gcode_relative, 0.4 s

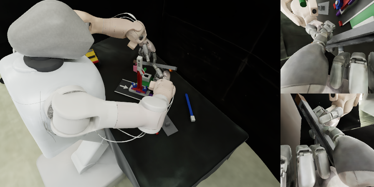R 556 29 142, -3 99 12, -67 -11 73, 20, tips -44 -82 197, -41 -110 196, -22 -78 97, -3 -80 91, 16 -85 80. L 545 54 135, -47 -65 -60, 69 16 -71, 31, tips -44 77 196, -43 117 196, -25 78 97, -3 80 93, 15 86 83. Camera -18 -594 950, 36 49 -79, 80 -61 -1

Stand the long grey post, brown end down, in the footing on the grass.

T1 G91 G1 X0.0 Y0.0 Z0.0 A0.0 B0.0 C0.0 S4.7
T2 G91 G1 X4.0 Y6.6 Z5.0 A0.0 B0.0 C0.0 S34.2
